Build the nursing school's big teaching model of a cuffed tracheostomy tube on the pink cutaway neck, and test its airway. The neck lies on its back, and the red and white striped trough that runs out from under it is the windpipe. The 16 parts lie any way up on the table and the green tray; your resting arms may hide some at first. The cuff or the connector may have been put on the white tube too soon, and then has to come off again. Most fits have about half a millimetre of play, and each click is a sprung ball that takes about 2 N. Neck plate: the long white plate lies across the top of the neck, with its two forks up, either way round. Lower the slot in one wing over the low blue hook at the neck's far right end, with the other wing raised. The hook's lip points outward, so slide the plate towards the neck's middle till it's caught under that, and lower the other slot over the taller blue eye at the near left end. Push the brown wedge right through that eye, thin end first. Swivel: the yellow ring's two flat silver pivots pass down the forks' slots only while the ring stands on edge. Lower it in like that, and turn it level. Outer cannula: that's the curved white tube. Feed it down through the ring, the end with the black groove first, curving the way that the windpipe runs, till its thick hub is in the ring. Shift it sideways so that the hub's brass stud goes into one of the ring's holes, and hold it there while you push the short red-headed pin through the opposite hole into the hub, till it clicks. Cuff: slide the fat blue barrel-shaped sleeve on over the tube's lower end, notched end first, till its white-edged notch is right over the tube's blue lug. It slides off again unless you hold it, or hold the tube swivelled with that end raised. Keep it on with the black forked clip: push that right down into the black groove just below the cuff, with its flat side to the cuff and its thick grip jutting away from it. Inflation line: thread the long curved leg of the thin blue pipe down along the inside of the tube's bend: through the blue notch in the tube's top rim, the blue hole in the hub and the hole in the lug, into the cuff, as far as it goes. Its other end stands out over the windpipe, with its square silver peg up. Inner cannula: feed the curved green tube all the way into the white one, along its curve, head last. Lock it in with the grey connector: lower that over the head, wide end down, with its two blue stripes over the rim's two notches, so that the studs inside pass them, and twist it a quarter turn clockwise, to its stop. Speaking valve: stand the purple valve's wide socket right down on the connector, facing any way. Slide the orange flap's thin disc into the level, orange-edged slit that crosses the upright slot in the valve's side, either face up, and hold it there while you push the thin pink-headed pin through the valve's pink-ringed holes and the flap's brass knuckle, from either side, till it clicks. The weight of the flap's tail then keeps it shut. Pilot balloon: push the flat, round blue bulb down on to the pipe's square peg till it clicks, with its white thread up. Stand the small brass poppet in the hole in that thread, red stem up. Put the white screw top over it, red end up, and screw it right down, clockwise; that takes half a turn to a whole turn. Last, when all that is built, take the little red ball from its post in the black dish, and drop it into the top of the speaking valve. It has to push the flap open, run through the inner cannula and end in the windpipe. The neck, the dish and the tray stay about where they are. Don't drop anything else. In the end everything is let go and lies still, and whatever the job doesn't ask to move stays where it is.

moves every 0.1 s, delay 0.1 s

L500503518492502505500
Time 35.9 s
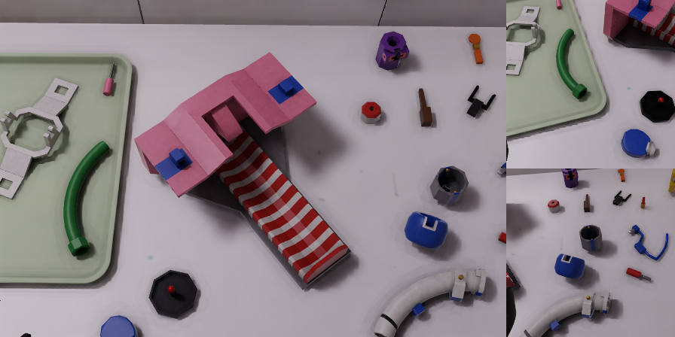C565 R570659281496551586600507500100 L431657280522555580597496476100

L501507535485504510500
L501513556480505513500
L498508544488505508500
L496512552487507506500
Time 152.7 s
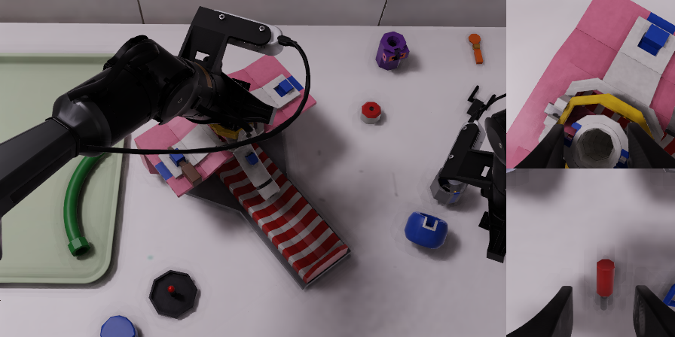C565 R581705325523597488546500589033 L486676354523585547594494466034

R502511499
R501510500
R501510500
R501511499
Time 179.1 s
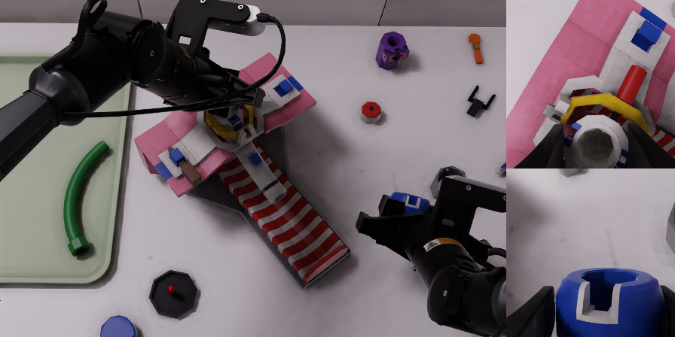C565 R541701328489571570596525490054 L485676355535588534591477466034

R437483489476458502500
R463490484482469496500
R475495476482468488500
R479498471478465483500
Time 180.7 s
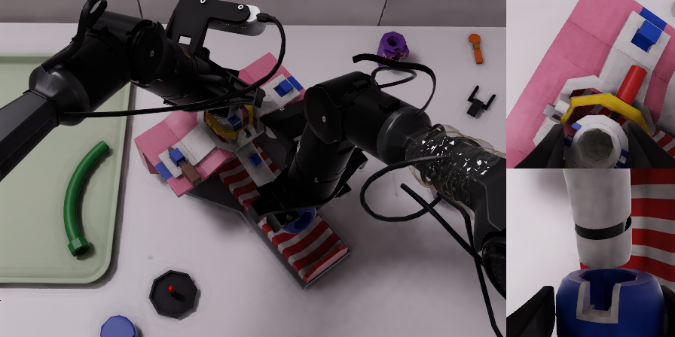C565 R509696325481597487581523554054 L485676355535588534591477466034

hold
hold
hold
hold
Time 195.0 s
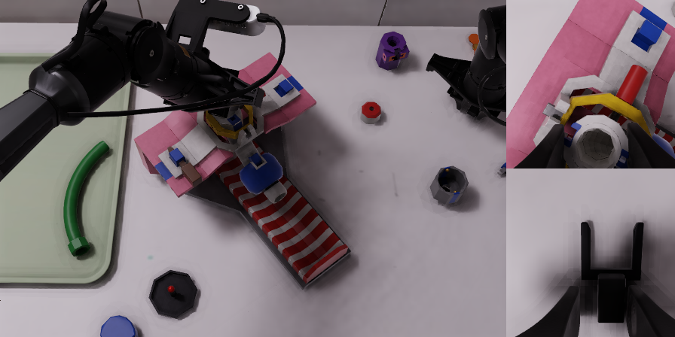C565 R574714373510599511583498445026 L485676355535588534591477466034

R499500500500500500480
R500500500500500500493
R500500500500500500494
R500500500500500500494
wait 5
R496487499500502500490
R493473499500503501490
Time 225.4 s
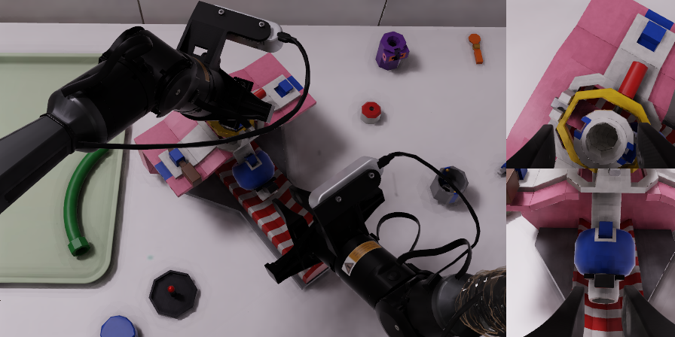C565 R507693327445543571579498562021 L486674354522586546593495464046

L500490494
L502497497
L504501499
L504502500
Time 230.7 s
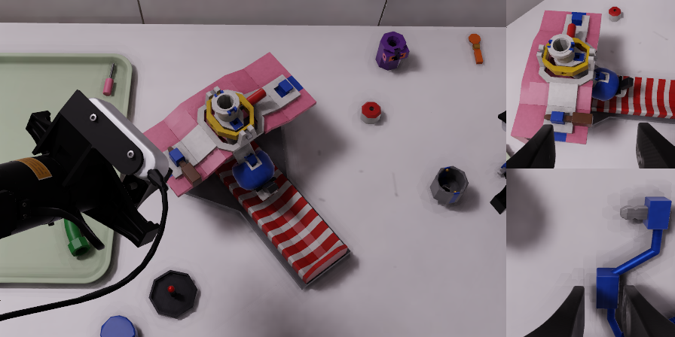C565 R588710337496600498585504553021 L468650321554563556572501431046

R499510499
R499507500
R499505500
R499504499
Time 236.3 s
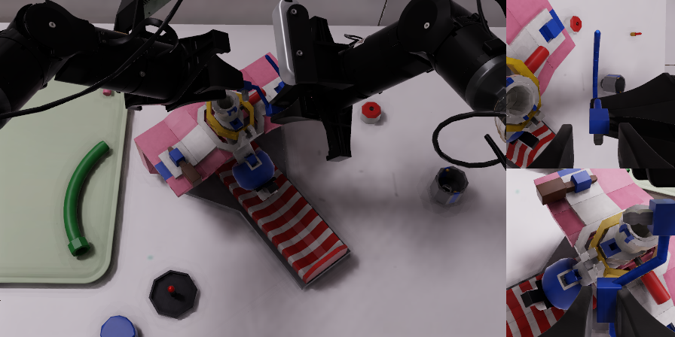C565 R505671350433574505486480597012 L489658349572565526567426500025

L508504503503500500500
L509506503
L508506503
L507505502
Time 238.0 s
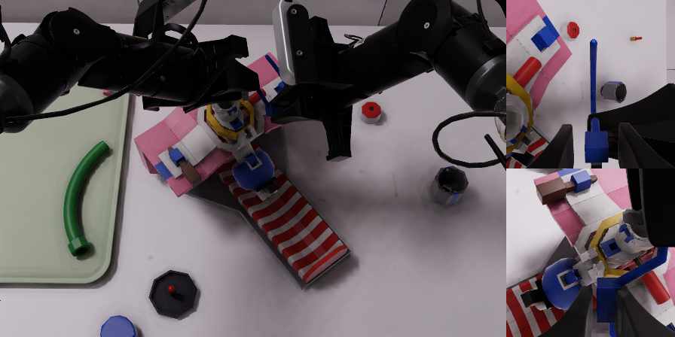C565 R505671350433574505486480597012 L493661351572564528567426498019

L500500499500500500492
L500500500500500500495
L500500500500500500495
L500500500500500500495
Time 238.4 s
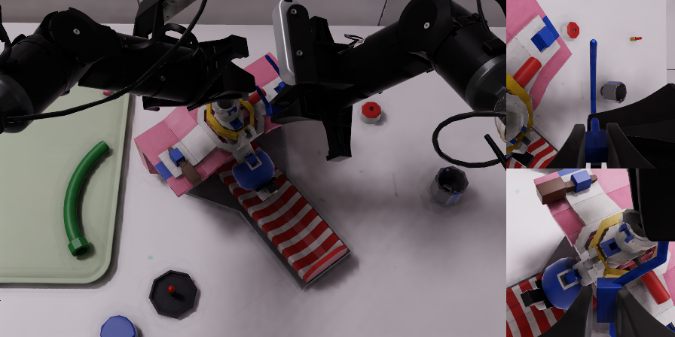C565 R505671350433574506486480597012 L493661351572564528567426498011

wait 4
R499500500500500500514
R499500500500500500510
R504496500500501500506
R509492501
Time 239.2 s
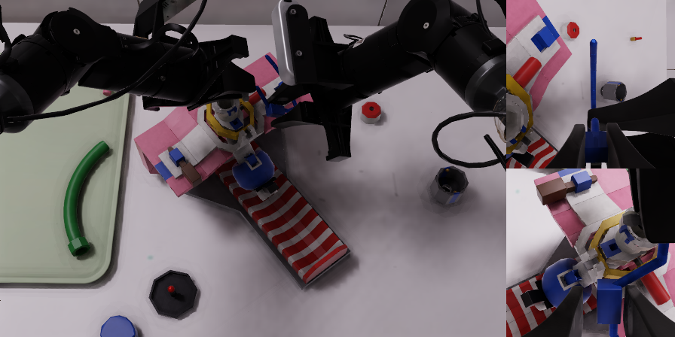C565 R505671350433574505486480597022 L493661351572564528567426498011

R514487500
R517482499
R514484501
R509490501
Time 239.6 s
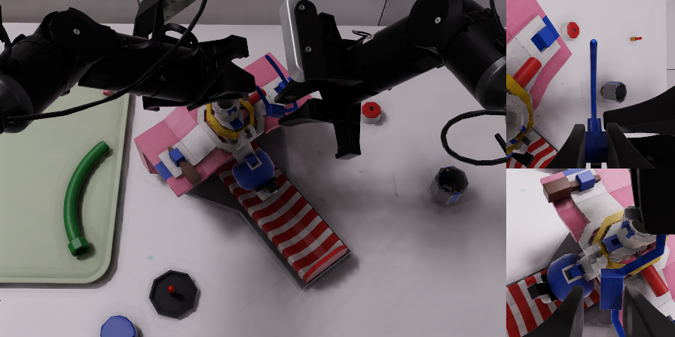C565 R507668350433574505485480597022 L493661351572564528567426498011

R505495501
R504496501
R504496501
R504496501
R503497501
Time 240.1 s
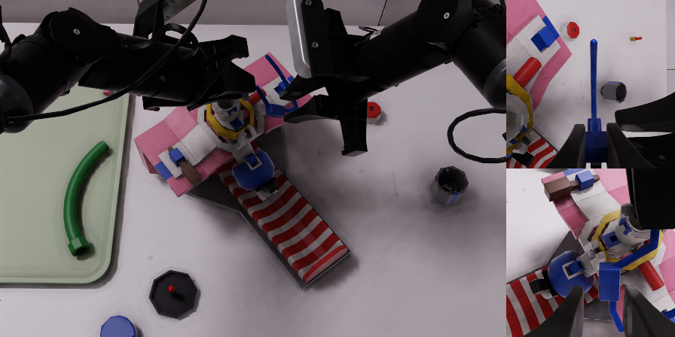C565 R508667350433574505485481597022 L493661351572564528567426498011

R502498501
hold
hold
hold
R506493496496504499500 L485492500495492497490
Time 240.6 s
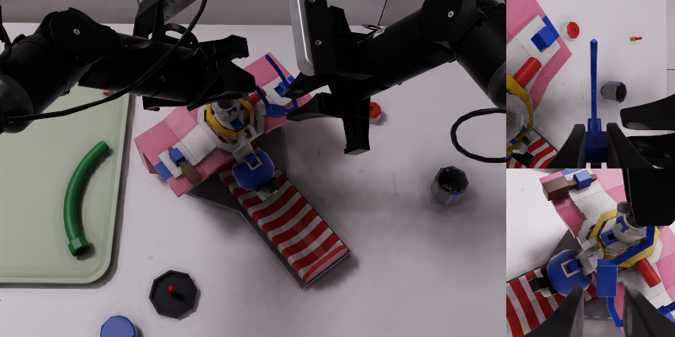C565 R509666350433574506486480597022 L493661351572564528567426498011

R513487493492507499500 L469484501490484494490
R511490484481517498500 L450481493482474490490
R505496476471525497500 L437479486477468488490
R498504473465532496500 L442490470469468486490
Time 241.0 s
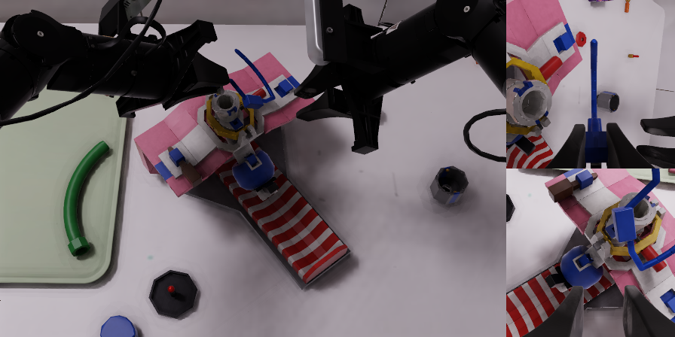C565 R513662347435576505499493600022 L483657351569563535561423518011

R493511469462535495500 L451500458464470485490
R487516471462537494500 L467507454460472484490
R484519474463538493500 L479509455459473483490
R483522477465539493500 L487509460459472483490
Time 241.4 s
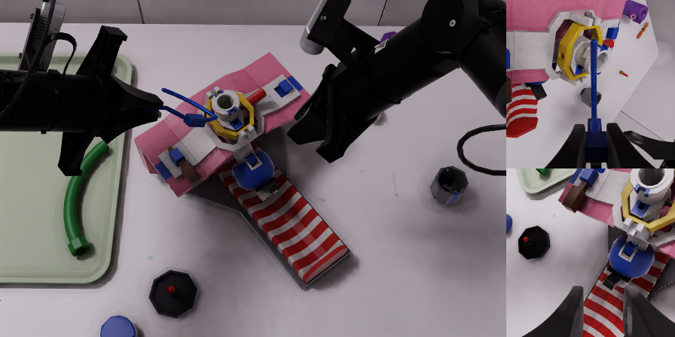C565 R510664338440580499538530587022 L467656341567566534534432565011

R482525480467540493500 L491510464460472484490
R483526482468541492500 L492514469460470485490
R483525484469542491500 L493518471460469487490
R484524481470543490500 L495535471462470492490
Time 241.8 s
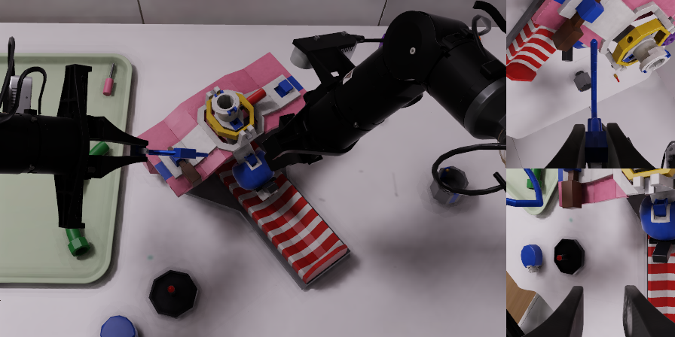C565 R505668329445583494573551545022 L464661331568568526499465594011

R484522478470543489500 L498549470465472497490
R484521475471543489500 L509554475478484503490
R484520475472543489500 L520553482491494506490
R484521479473544490500 L527540489500501505490
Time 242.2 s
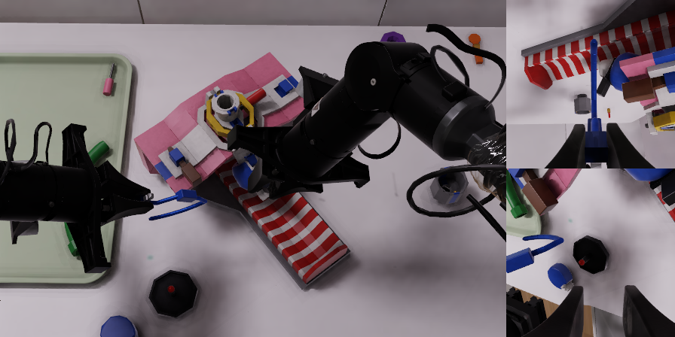C565 R498672321452587490587547488022 L465675322564575520474497596011

R483520483475545490500 L528528493503503504490
R484519492476547492500 L517515497502502502490
R485518498478548493500 L507508498
R486516504480546495500 L501505498
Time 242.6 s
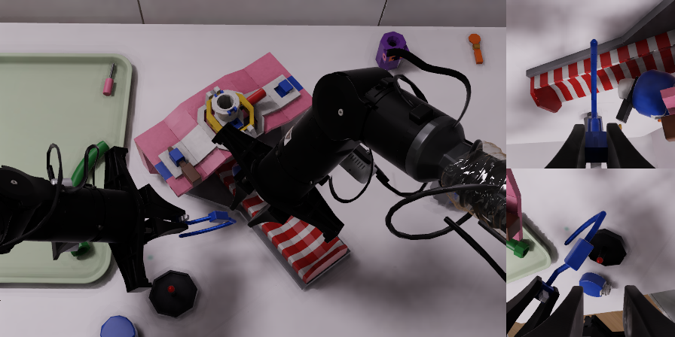C565 R492675317455589489571528435022 L473684321561576520476494597011

R487514507483543496500 L500504497
R490513507486534498500 L499504496
R491511507490527499500 L499503497
R494509504494515499500 L500502498
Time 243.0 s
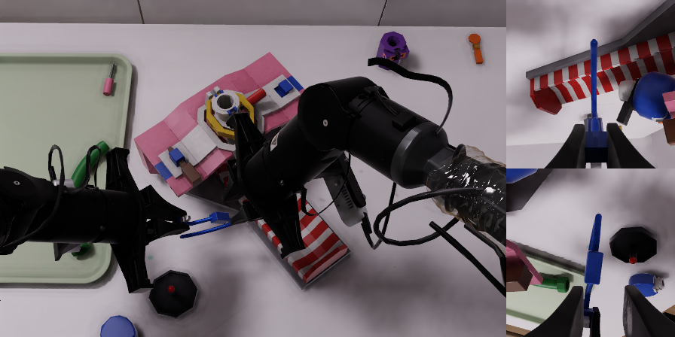C565 R488677319455589493537512408022 L473684321561577520476494597011

R496509501497507499500
R497508500
R497507500
R497507500
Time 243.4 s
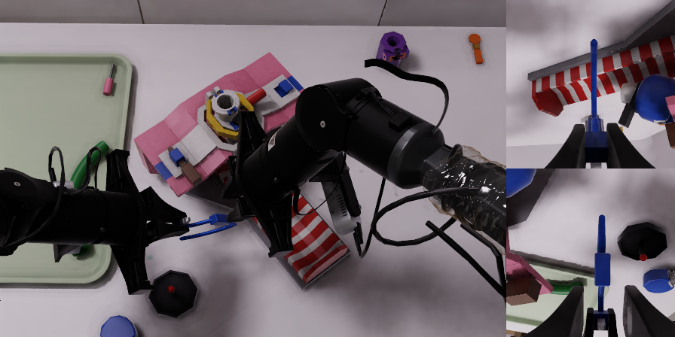C565 R487677320455589495525507403022 L473685320561577520476494597011

R497507500
R498505500
R499503500
R500502500
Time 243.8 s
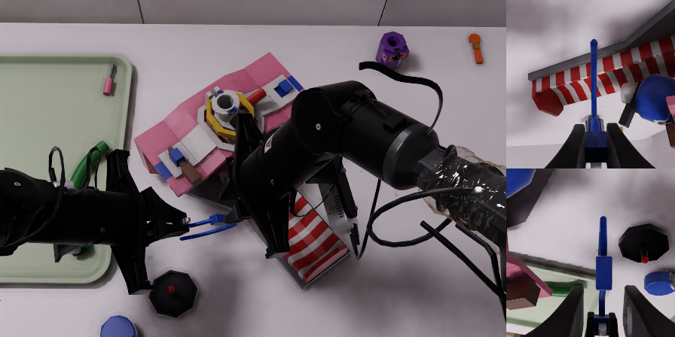C565 R486678321455589495525507403022 L473685320561577520476494597011

hold
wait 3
R497507499500501501500
R495511499
R493514499
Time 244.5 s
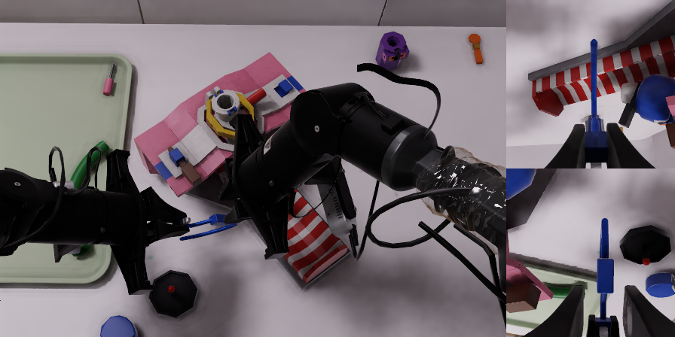C565 R486680321455589496525508403022 L473685320561577519476494597011

R494509499
R495507498
R495506499
R495507498
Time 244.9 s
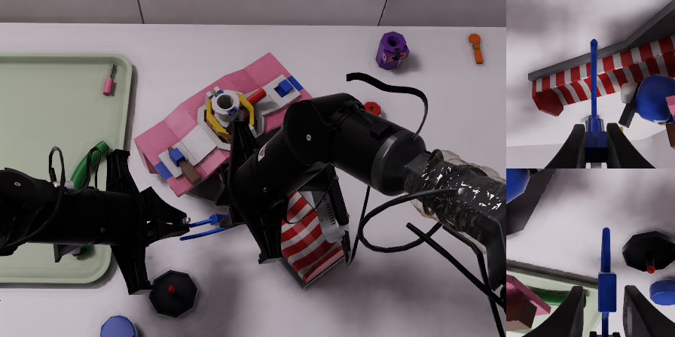C565 R485683321455589496524508403022 L473685320561577519476494597011

R495507498
R495506498
R495506498
R496504499
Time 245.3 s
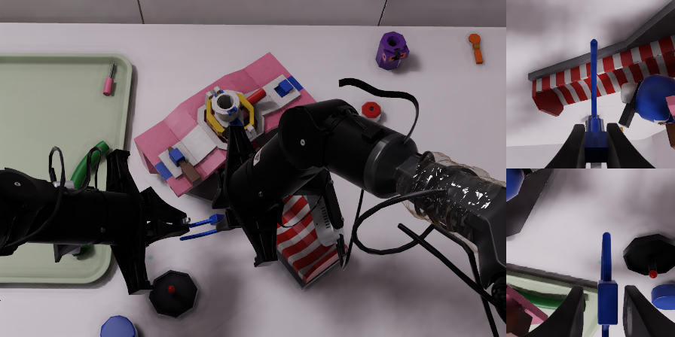C565 R483686321455589496524508403022 L473685320561577519476494597011

R497502499
R498501499
R498499499
R498499498
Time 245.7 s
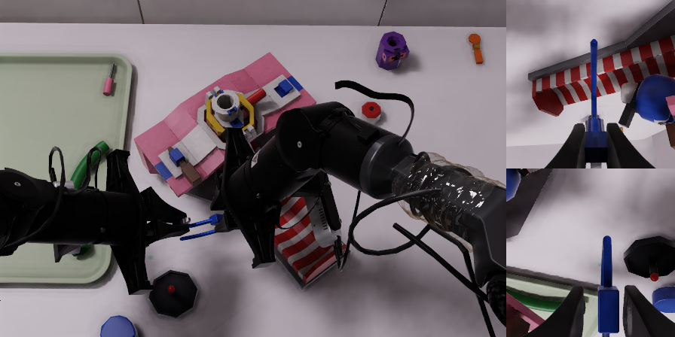C565 R483687321455589496524507403022 L473685320561577519476494597011

R499499499
hold
hold
hold
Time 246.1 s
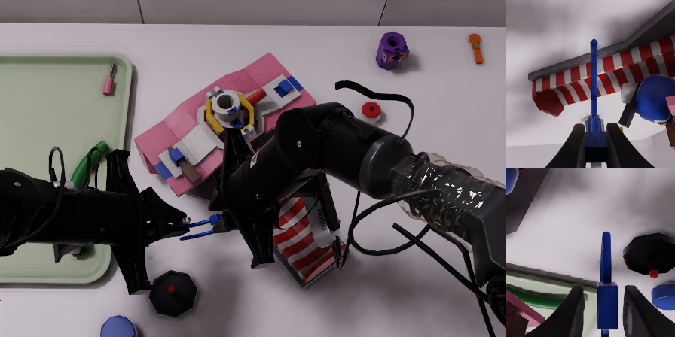C565 R482687320454589495524507403022 L473685320561577519476494597011

hold
R500500500500500501478
R500500500500500501478
R500500500500500500490
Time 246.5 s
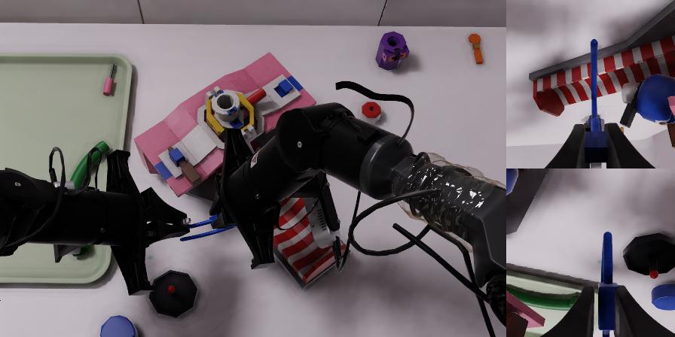C565 R483687320454589496524507403010 L473685320561577519476495597011

R500499500500500500490
R500499500500500500490
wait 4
L500500501501500500514
L500500501500500500510
L496496500500500500506
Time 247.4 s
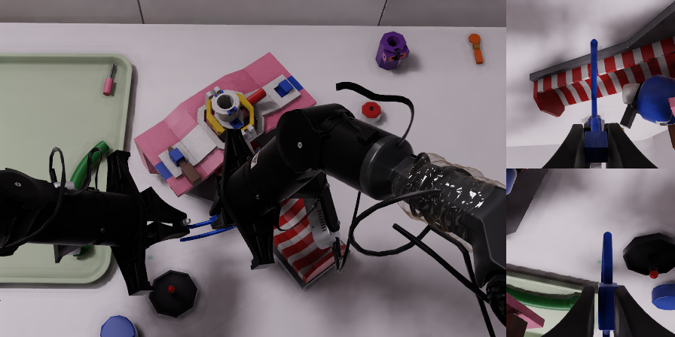C565 R483687320454589495524507403010 L473685320561577519476495597017

L492492499
L488487497
L486482495
L490486496
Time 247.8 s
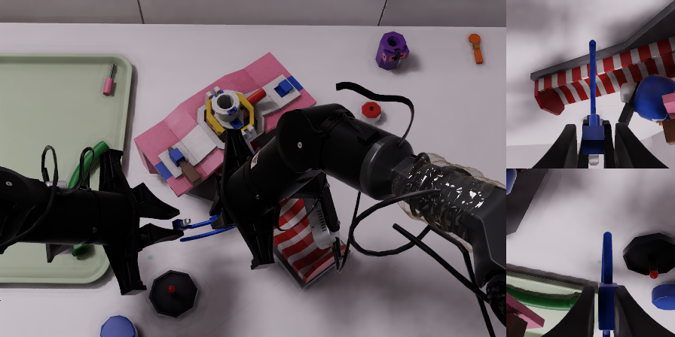C565 R482687320454589495524507403010 L471683319561577519476495597021

L495492498
L498496499
L499496500
L500496500
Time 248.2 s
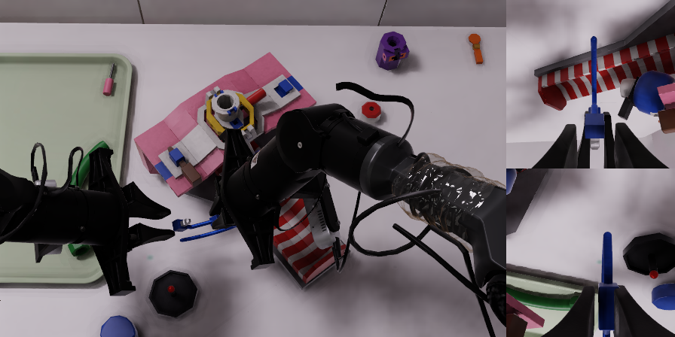C565 R482687320454589495524507403010 L469681319561577519476495597021

L500496500
L500497500
hold
hold
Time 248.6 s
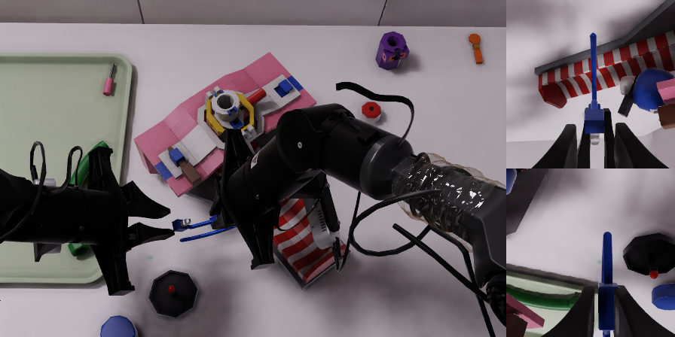C565 R482687320454589495524507403010 L469680319561577519477495597021

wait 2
R508499500507494495490
R517499501514489490490
R524493501523480485490 L493492498503503502500
R529489501528474481490 L487485496506506503500
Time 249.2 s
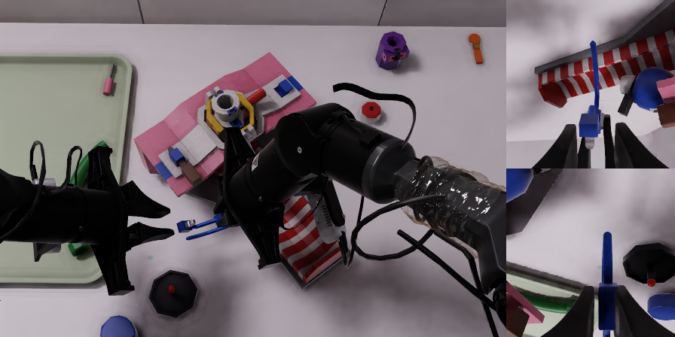C565 R485685320459591501532515406010 L469680319561577519477494597021

R526482504531470480490 L488483497516515508500
R524478506533469480490 L492485497524524513500
R520476509533468479490 L496486499531530517500
R518477511534468479490 L498486500534533519500
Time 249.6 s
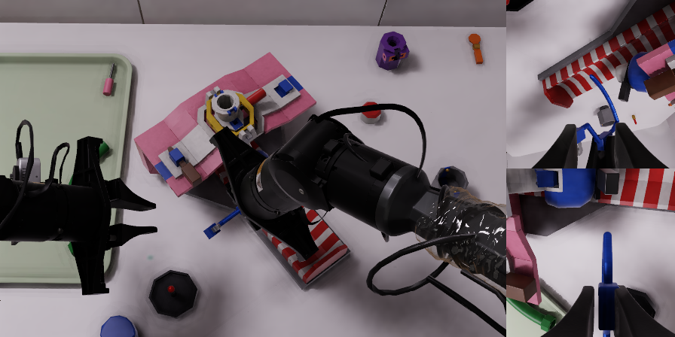C565 R492679321474594523564535431010 L465674317558578523495476597021

R517478514534468477490 L498485502535533520524
R516478516535469477490 L498484504535533520524
R512473519536470477490 L497483505535533520538
R508468520537472477490 L496482504535533521527
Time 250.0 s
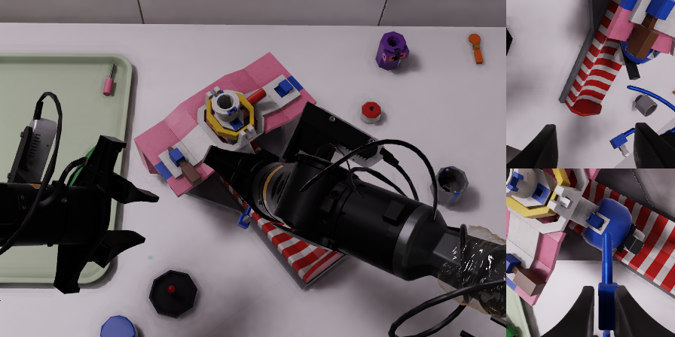C565 R498672324483585550590534472010 L465669316552580531537446576049

R501467520538473477490 L495481504535533522536
R496468519538474477490 L495481504535533523524
R486484515533475480490 L495480504535533523517
R478498511528476482490 L495478504535532523507
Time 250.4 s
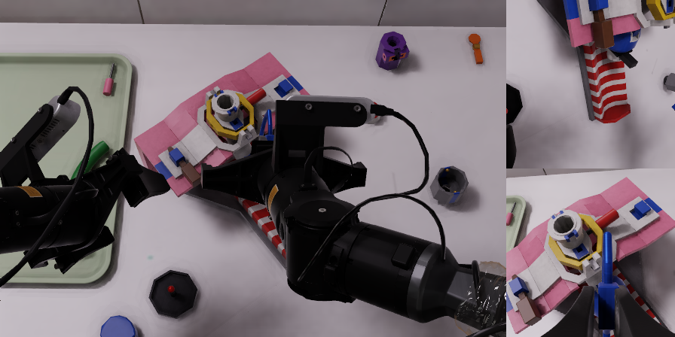C565 R500663330483562576598513512010 L464664315547578542572439533093

R478511512517484488490 L496476504535532524500
R481520514508491493490 L498475504535532524500
R490518510503496497490 L501473504535532524500
R496512505 L503471504536531523500
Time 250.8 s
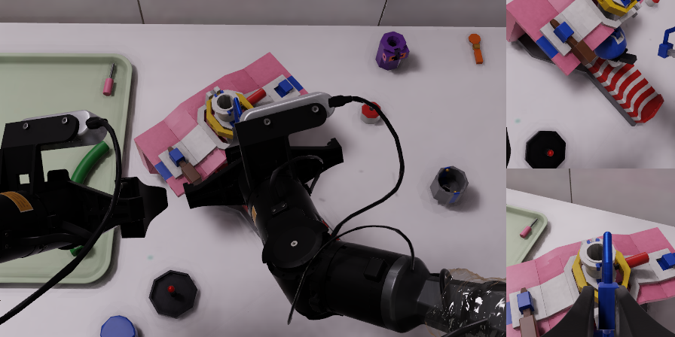C565 R493665334475550583595497531010 L462658314545573552589457483097

R499506503 L505471504534529521500
R501506501 L506471503532526520500
R501507501 L506475503526521516500
R501507501 L506479503522517512500
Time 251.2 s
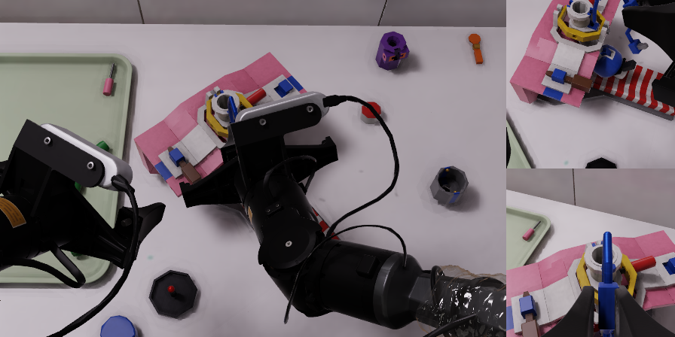C565 R492665335474548583595498531010 L462651313547564561583491445097

R501506501 L505486503514510507500
R501504500 L505490502508506503500
R501502500 L504493502505502500500
L503494503504501499500
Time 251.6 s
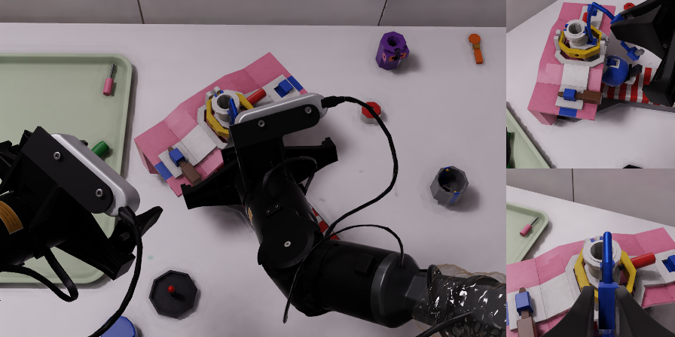C565 R493667335474549583595496532010 L462648314548560563577506436097

L503495502503501499500
L503496502503501499500
L503497502
L502498501
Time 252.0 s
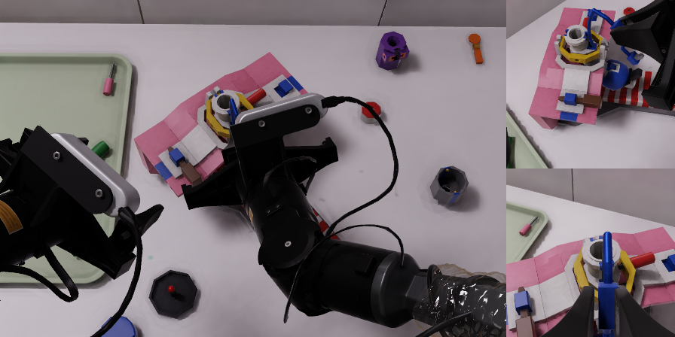C565 R493667335474549583595496532010 L463647314549559564576506436097

hold
hold
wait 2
R500500502499502499490
R501501504499503499490
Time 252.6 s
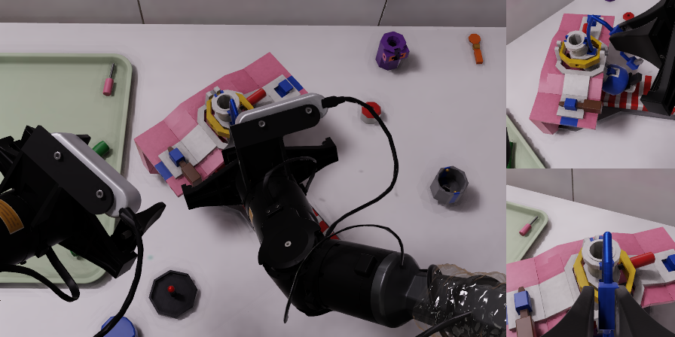C565 R493667335474549583595496532010 L463646314550558565576507435097

R500500506
R499497507
R500495506
R500495504
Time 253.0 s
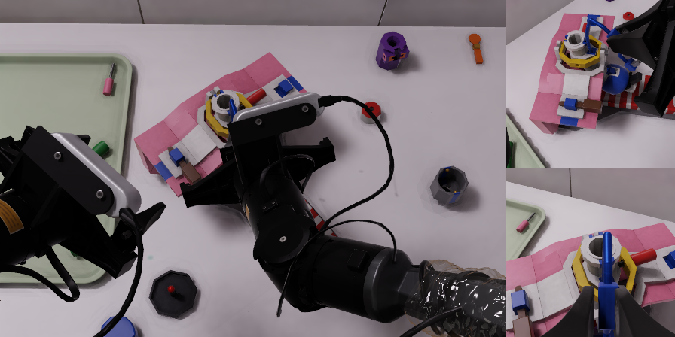C565 R493668336476551583595496531010 L463647314550558565576507435097

R500495503
R500495503
R500495503
R501495503
R501496503
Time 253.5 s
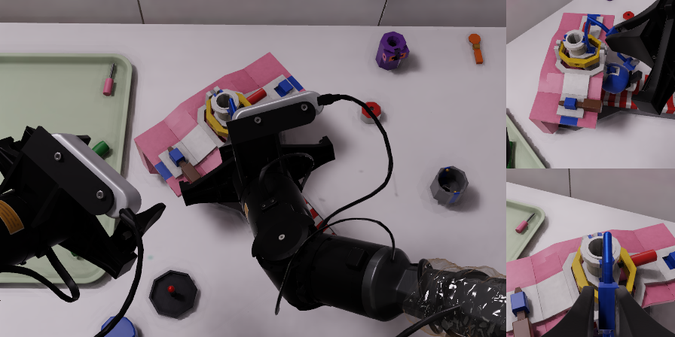C565 R492668336476551583595496530010 L463647314550558565576507435097

R501496502
R501497501
R500499501
hold
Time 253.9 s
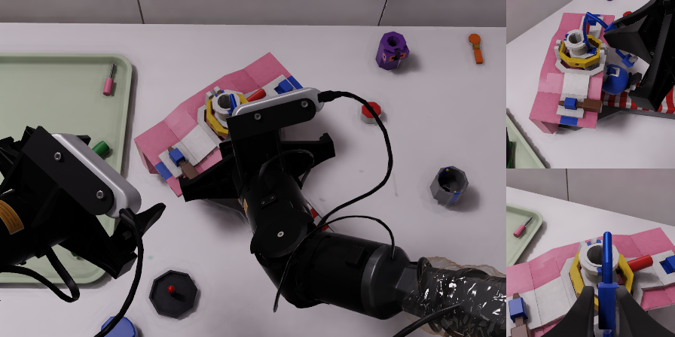C565 R492667337477550583595496529010 L463647314550558565576507435097

hold
R501500500500500501490
R502500500500500502490
hold
R501501500498499501490
